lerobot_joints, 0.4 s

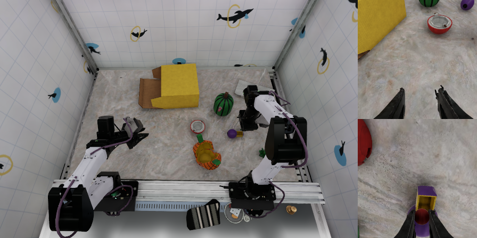R joints 3 97 66 -61 0 88, 287 -298 71, -3 0 -100, -100 -6 3, 14. L joints -1 54 23 -17 48 37, 233 181 131, 46 -73 -50, -84 -54 1, 32. Camera -165 -14 946, 50 4 -87, 2 -100 -3
{"right_j1.pos": 3.0, "right_j2.pos": 97.5, "right_j3.pos": 66.3, "right_j4.pos": -60.7, "right_j5.pos": -0.2, "right_j6.pos": 88.0, "right_grip.pos": 15, "left_j1.pos": -0.8, "left_j2.pos": 54.1, "left_j3.pos": 23.3, "left_j4.pos": -16.6, "left_j5.pos": 47.6, "left_j6.pos": 37.4, "left_grip.pos": 35}

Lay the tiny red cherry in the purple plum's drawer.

{"right_j1.pos": 5.2, "right_j2.pos": 95.8, "right_j3.pos": 66.4, "right_j4.pos": -61.7, "right_j5.pos": -0.2, "right_j6.pos": 92.7, "right_grip.pos": 12, "left_j1.pos": -0.8, "left_j2.pos": 54.1, "left_j3.pos": 23.3, "left_j4.pos": -16.6, "left_j5.pos": 47.6, "left_j6.pos": 37.4, "left_grip.pos": 35}
